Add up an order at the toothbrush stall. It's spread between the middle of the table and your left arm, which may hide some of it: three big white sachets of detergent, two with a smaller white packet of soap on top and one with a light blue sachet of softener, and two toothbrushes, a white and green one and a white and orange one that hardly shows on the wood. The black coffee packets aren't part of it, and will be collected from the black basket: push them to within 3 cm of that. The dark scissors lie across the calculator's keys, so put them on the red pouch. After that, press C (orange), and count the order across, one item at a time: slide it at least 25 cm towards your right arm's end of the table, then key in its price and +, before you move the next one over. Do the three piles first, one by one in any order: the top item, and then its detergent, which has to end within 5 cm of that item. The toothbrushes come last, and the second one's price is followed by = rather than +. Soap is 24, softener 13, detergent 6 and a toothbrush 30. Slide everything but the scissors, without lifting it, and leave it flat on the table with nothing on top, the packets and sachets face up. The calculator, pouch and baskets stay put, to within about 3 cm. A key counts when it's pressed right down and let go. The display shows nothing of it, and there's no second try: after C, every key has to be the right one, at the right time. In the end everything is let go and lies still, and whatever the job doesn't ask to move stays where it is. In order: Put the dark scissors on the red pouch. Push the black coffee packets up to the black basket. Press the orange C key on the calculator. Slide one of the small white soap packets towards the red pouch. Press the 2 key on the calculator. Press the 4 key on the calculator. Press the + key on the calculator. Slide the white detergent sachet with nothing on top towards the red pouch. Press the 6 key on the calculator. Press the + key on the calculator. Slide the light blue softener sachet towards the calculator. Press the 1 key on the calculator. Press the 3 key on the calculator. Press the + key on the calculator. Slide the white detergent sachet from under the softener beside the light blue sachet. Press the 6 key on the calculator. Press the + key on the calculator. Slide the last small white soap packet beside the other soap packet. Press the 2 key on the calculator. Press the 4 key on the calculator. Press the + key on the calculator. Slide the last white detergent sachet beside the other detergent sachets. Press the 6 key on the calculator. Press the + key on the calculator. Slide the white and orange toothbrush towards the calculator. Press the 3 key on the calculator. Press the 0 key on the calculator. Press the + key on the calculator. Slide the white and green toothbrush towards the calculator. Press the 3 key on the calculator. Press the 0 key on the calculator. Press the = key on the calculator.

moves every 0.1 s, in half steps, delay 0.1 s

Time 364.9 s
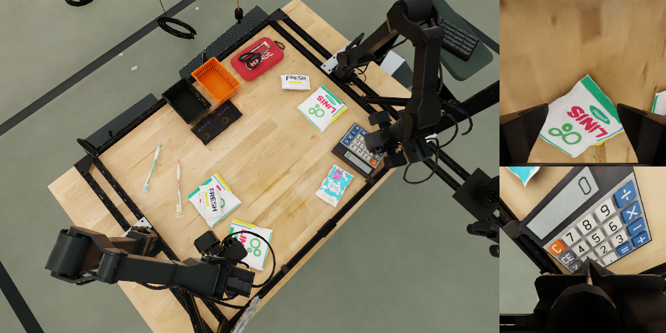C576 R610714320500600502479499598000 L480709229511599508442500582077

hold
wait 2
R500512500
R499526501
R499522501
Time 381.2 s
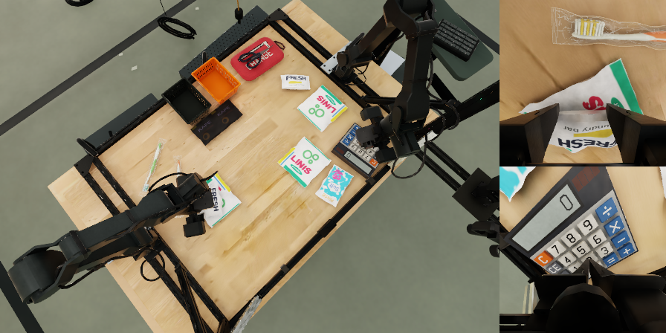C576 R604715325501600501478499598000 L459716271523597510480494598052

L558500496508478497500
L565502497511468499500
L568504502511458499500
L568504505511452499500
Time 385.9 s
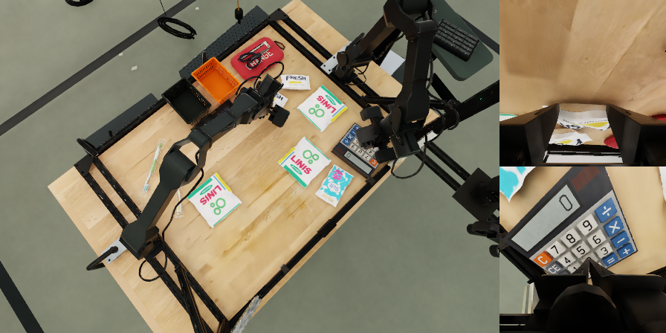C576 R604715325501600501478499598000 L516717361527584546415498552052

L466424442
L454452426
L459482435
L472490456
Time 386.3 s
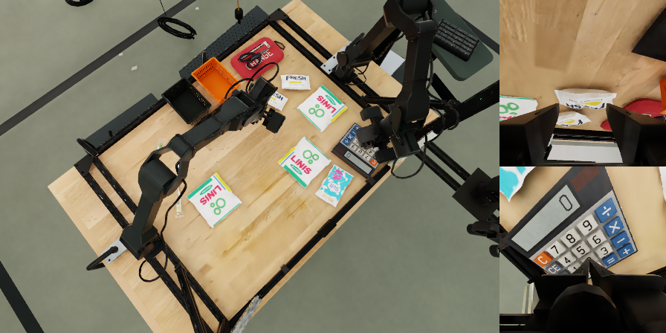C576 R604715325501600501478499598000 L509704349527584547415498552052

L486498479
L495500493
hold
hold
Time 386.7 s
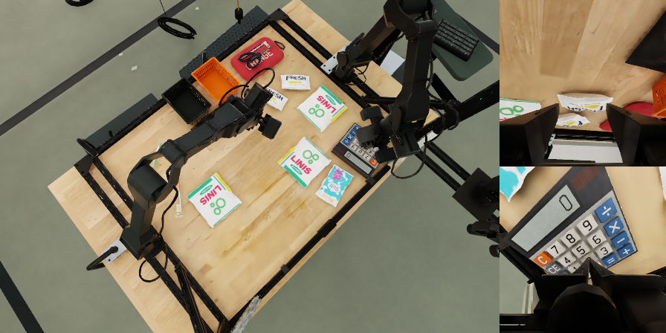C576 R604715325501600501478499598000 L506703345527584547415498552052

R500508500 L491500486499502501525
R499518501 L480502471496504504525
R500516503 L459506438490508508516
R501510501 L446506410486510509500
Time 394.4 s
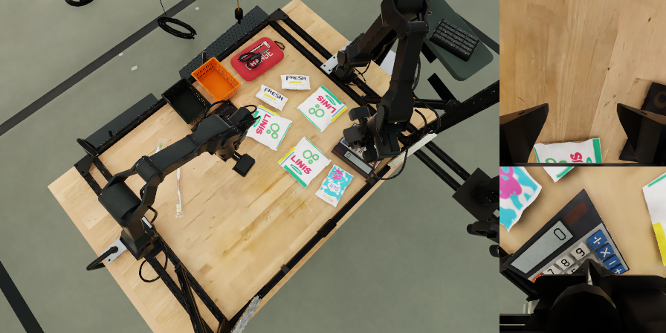C576 R595716325501600501479499598000 L475704305502600503426499567077

R506482532 L378506456497554503500
R510498563 L378506456497554503500
R512512570 L379506455499552504500
R511516559 L379508455499554504500
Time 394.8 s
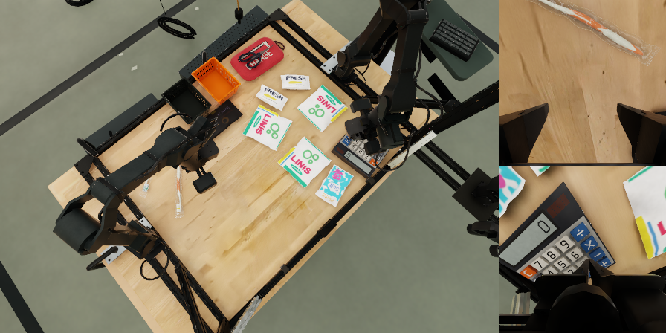C576 R597715335500600502479498598000 L451705297501600501456500590077

R506518532 L385518457497552503500
R503520511 L392526461497550503500
R500512497 L425524472499534501500
R500508500 L454520482499522501500
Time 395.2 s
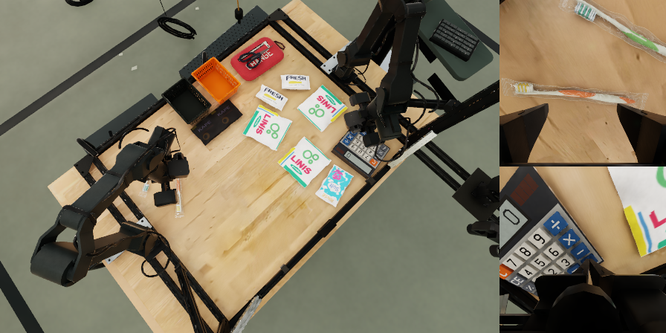C576 R597718339501600501479499598000 L432708290500600499484501599077

R500490500 L480510492500508500500
R499476501 L494504497
R500480500
R500492500
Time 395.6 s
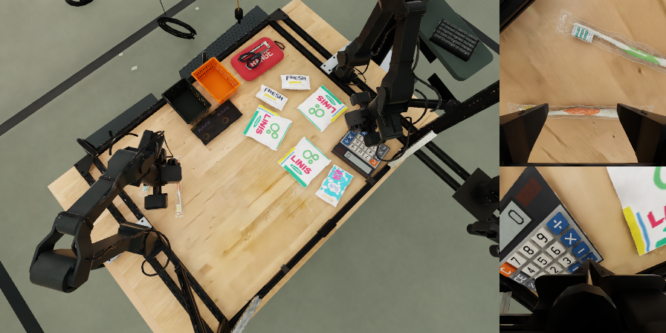C576 R597716339501600502479499598000 L428710288500600499490501600077

hold
hold
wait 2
R507498460 L501518501
R512498424 L504536501
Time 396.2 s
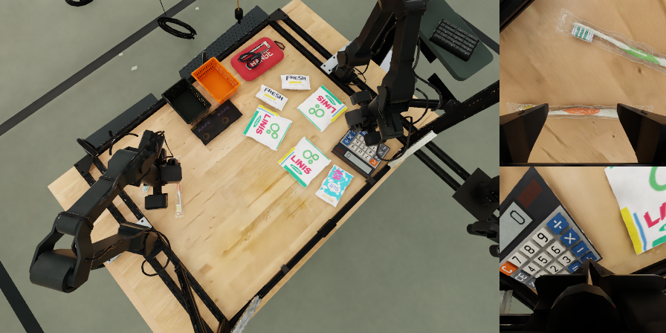C576 R598715337501600502479498598000 L428711288500600499490501600077

R509500443 L506550500
R502500483 L504552498
L514536499
L526520502
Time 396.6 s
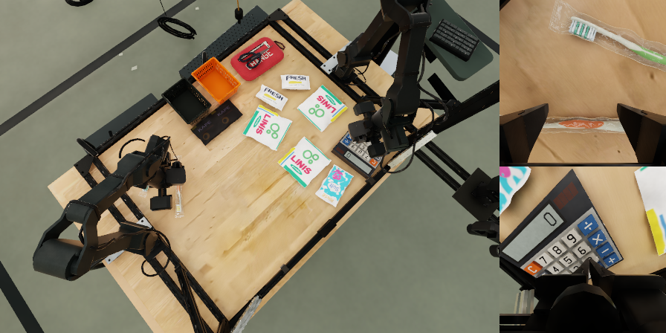C576 R599715329501600501479499598000 L429719289500600500490500600077

L537508504501504501500
L543502504501506501500
L565500503500510500500
L585500502500514500500
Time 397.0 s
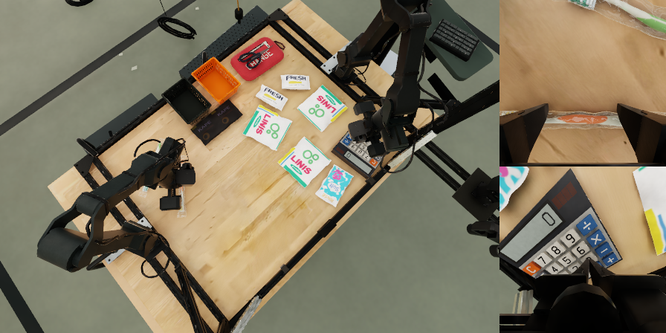C576 R599715329501600501479499598000 L437721289499600500493500600077

L599498498500512500500
L602498495500508500500
L602498495
L602498492
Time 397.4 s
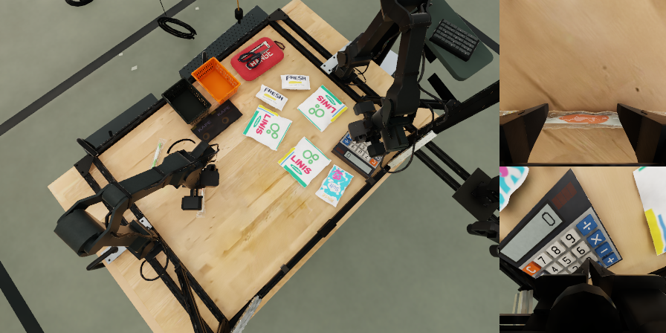C576 R599715329501600501479499598000 L456721288499600500501500600077

L602498492500494500500
L602500492500490500500
L602500492500486500500
L602498495500482500500
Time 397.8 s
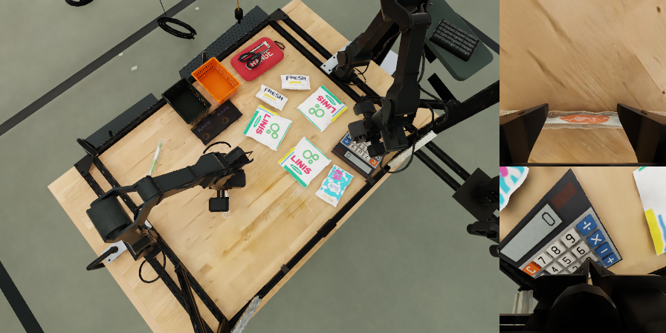C576 R599715329501600501479499598000 L476721287499600500496500600077

L602498498500478500500
L602498501500474500500
L601498505500468500500
L600498509500466500500
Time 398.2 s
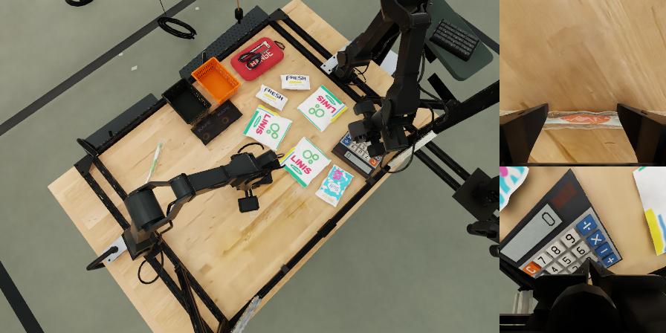C576 R599715329501600501479499598000 L499721287499600500478500597077

L600496518500462500500
L600498521500458500500
L576498521500464500500
L555500517500472500500
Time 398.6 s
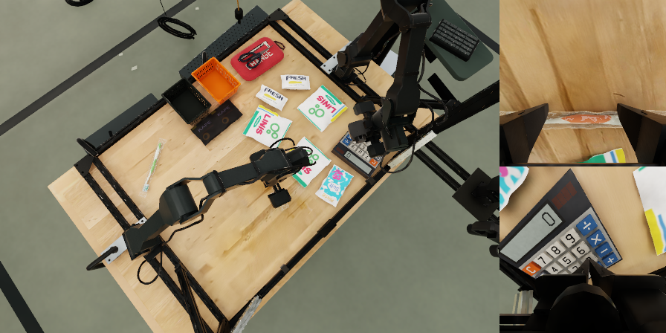C576 R599715329501600501479499598000 L516721290498600500455499589077

L513482504500486500500
L482466487
L454432480
L440406480
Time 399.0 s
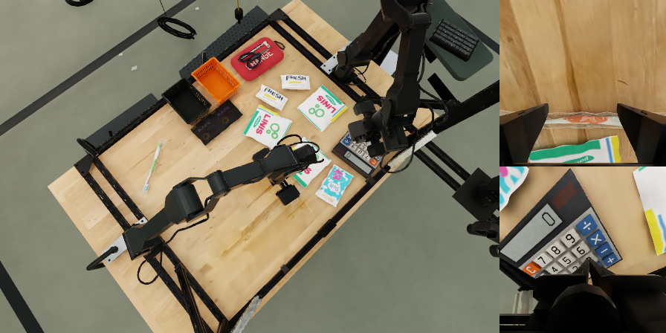C576 R599715329501600501479499598000 L517714290499600500446499584077

L407430486
L381468489
L398494493
L429496495
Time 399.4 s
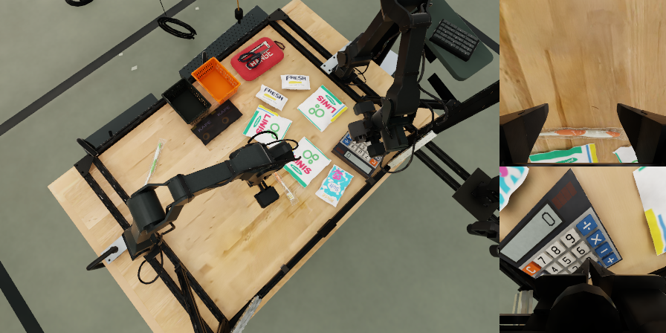C576 R599715329501600501479499598000 L499704287498600499446499584077

L467498497
L489500498
hold
hold
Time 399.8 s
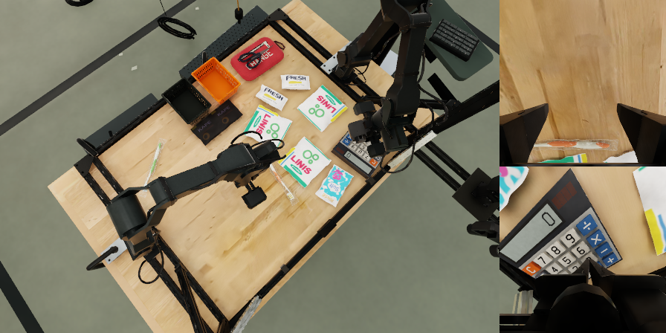C576 R599715329501600501479499598000 L492703287499600500447500585077

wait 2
R500510500 L482500505500506500500
R501518501 L464500510500510500500
R501516501 L420502519500520500500
R500508500 L389504526500528500500
R499490501 L369506534499534501500
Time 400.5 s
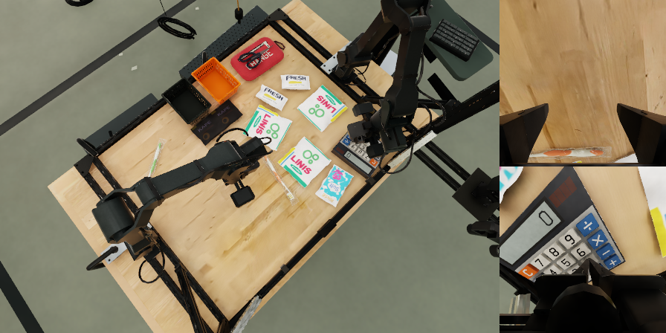C576 R599717329501600501479499598000 L482703289499600499455500589077

R500476503 L366504535500536500500
R520480493502500491500 L363504535500538500500
R539490487504500484500 L363504535500538500500
R556500480505500477500 L361504533500536500500
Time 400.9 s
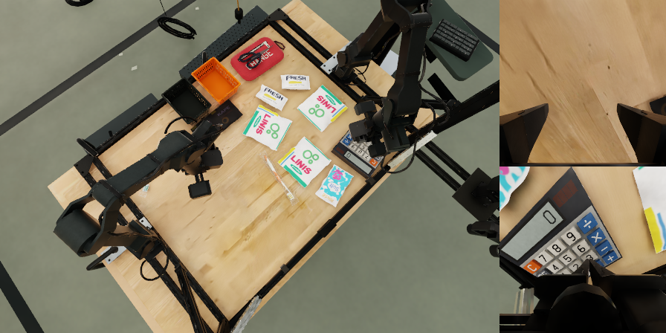C576 R601714329503600502479498598000 L455704296499600499478501598077

R560504479504500474500 L363504532500536500500
R552506482505500477500 L361504533500536500500
R543508485503498481500 L364504533500538500500
R524514492504500490500 L370512533500536500500
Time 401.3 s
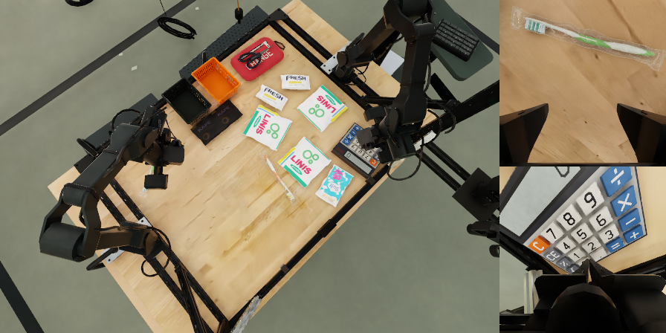C576 R612715325520598506479498598000 L423705304499600499506501600077

R508520497 L376522533500534500500
R500516500 L409524523500526500500
R500510500 L443522515500518500500
R499492501 L478512507500506500500
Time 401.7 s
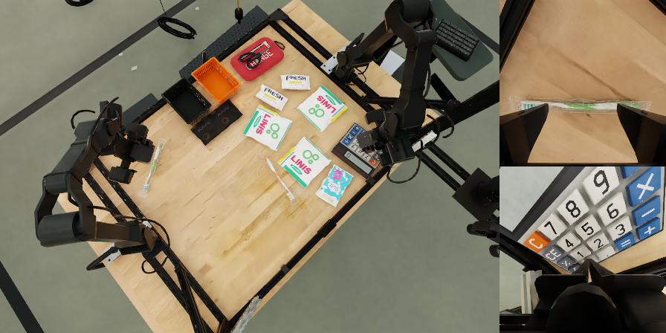C576 R614717324523597507479498598000 L405708309500600499524501597077

R499476501 L492504503
R480478519498498509500
R458488537495500517500
R440502554494500524500
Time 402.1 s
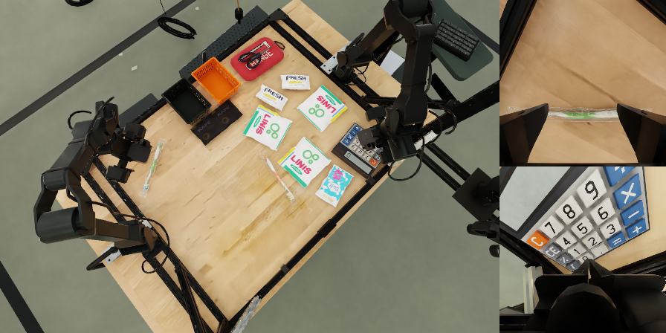C576 R610715328517598506479498598000 L403709309500600499525501597077

R433502558493500526500
R443506551495498523500
R452508540497500519500
R475514521498500509500
